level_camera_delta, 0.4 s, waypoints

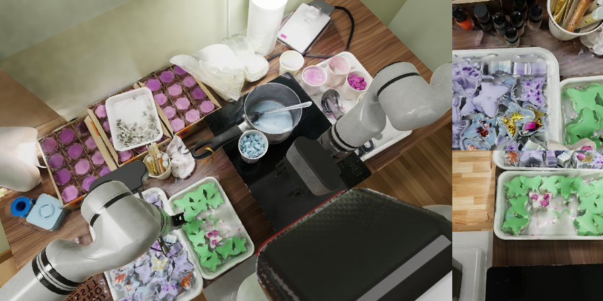R 141 642 139, -31 93 -18, -51 0 86, 51. L -127 659 35, 0 100 0, 91 0 42, 34. Camera 773, 0 95 32, 100 0 0

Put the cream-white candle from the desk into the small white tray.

R500500500500500500501 L599545524500517499484
